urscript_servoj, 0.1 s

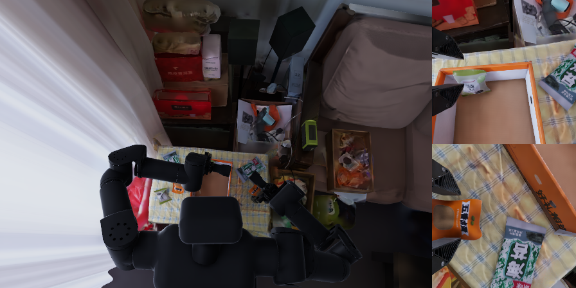R joints 6 -50 28 -130 -19 74 18, 275 -223 55, 16 20 -97, 79 -62 0, 60. L joints -65 28 -98 -121 16 84 -19, 394 38 132, 35 -9 -93, -92 15 -36, 37. Camera 38 -21 1417, 33 2 -94, 7 -100 0
servoj([0.0985, -0.8718, 0.4968, -2.2623, -0.3332, 1.2930, 0.3156]) # right
rq_move(113) # right
servoj([-1.1379, 0.4800, -1.7082, -2.1124, 0.2767, 1.4668, -0.3339]) # left
rq_move(168) # left

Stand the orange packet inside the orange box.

servoj([0.1012, -0.8937, 0.4093, -2.3926, -0.3842, 1.4101, 0.3324]) # right
rq_move(125) # right
servoj([-1.3458, 0.6153, -1.8429, -2.2387, 0.3243, 1.2563, -0.3961]) # left
rq_move(166) # left
